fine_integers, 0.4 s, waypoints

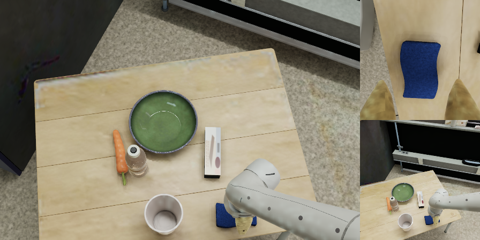R 439 -108 51, 1 0 -100, 98 20 1, 107. Camera 150 13 1317, 39 5 -92, 14 -99 0
43896,-10840,5141,19757,24296,54,10678

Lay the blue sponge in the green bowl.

43854,-10776,1923,19750,24332,54,10795
